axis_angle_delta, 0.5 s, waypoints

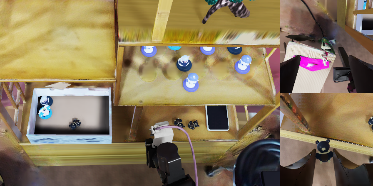R 226 -161 77, 83 19 -53, 22 -97 0, 30. L 280 391 308, 45 -4 -89, -3 -100 3, 87. Camera -110 -6 1166, 43 -10 -90, -3 -100 9

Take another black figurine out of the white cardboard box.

right position: 3.3 -4.0 -2.4; rotation: -0.16 0.61 -0.78 7.5; gripper: 1.2
left position: 0.0 0.0 0.0; rotation: 0.33 -0.94 -0.11 0.1
